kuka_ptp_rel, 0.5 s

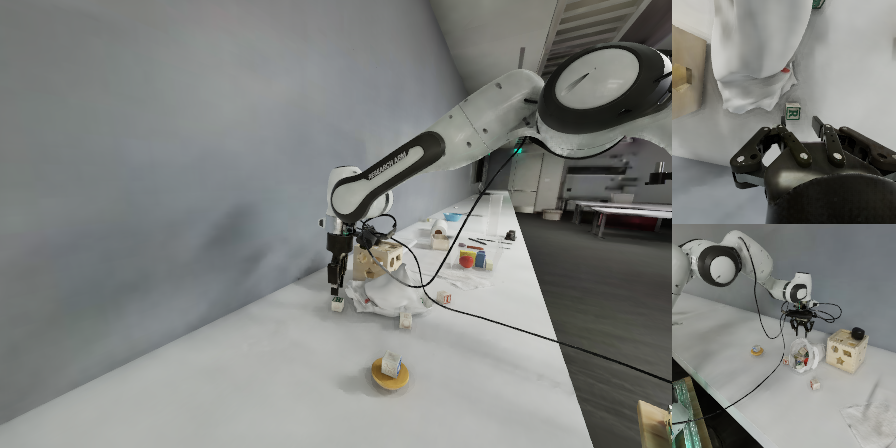R joints -8 39 17 -87 -11 126 -21, 709 79 71, 2 4 -100, -55 83 3, 50. Camera 222 522 391, 73 -65 -19, -66 -75 2

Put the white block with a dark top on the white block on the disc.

PTP_REL {A1 -0.01, A2 0.10, A3 -0.02, A4 0.20, A5 0.29, A6 -0.18, A7 -0.40}
GRIP(49.5)
